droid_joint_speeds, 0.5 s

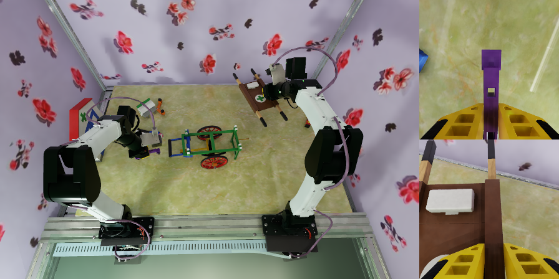R joints 2 106 93 -34 -13 -13, 505 -262 204, 66 23 -72, 32 -95 0, 17. L joints -3 93 60 -52 13 71, 292 260 67, 7 -22 -97, -96 -29 0, 12. Camera -106 -5 847, 50 -1 -86, -1 -100 0

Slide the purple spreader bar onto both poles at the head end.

[-0.19, -0.04, -0.29, 0.24, 0.00, 0.00, 1.00, 0.32, -0.15, 0.01, -0.24, 0.02, 0.32, 1.00]
